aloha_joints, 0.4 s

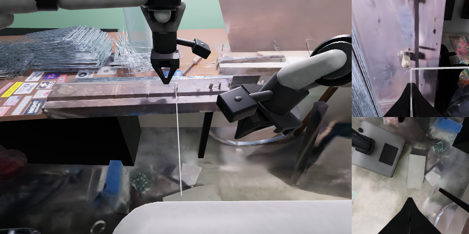R joints -113 78 -100 -139 31 18 -58, 283 -74 89, -2 34 -94, 92 36 12, 0. L joints -92 39 -74 -105 15 57 -77, 477 83 91, -1 1 -100, -100 -2 1, 2. Torso joints 699. Base. Camera 64 59 369, 70 -1 -72, -1 -100 0
[-1.598, 0.685, -1.285, -1.831, 0.258, 0.991, -1.339, 0.02, -1.976, 1.361, -1.750, -2.429, 0.539, 0.306, -1.007, 0.00, 0.699, 0.000, 0.000, 0.000]

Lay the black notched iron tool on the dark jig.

[-1.568, 0.504, -1.199, -1.532, 0.177, 0.920, -1.420, 0.00, -1.887, 1.359, -1.642, -2.145, 0.506, 0.099, -1.164, 0.00, 0.699, 0.000, 0.000, 0.000]
